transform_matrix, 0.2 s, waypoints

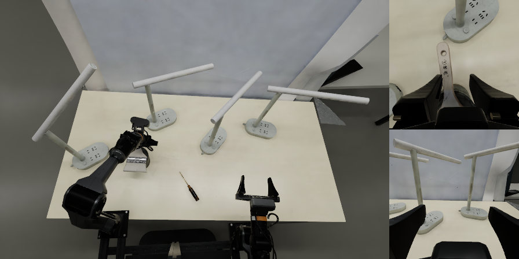R 196 -283 252, 100 2 -1, 2 -100 1, 99. L 370 213 128, 43 1 -90, -9 -99 -6, 45. Camera 0 9 1066, 43 -4 -90, 8 -99 8
right matrix: 0.006 0.018 1.000 0.196 0.009 -1.000 0.018 -0.283 1.000 0.009 -0.007 0.252; gripper: 0.099
left matrix: 0.897 -0.088 0.433 0.370 -0.104 -0.994 0.014 0.213 0.429 -0.058 -0.901 0.128; gripper: 0.045

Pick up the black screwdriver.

left matrix: 0.865 -0.279 0.417 0.356 -0.316 -0.949 0.019 0.187 0.390 -0.148 -0.909 0.137; gripper: 0.044
